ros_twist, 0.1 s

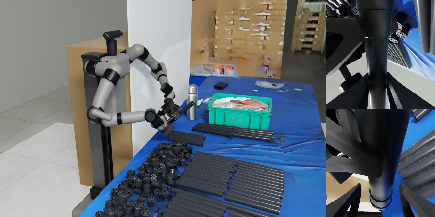R 353 -55 106, -16 92 -35, 70 -14 -70, 54. L 399 -51 154, 50 -70 -50, 50 71 -50, 24. Camera 928 -1648 826, -33 88 -34, 94 35 0

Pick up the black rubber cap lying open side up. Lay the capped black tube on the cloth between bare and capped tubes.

right_twist: {linear: {x: -0.025, y: -0.092, z: 0.020}, angular: {x: 0.02, y: 0.03, z: 0.04}}
right_gripper: {position: 0.055}
left_twist: {linear: {x: 0.000, y: 0.000, z: 0.000}, angular: {x: 0.00, y: 0.00, z: 0.00}}
left_gripper: {position: 0.000}
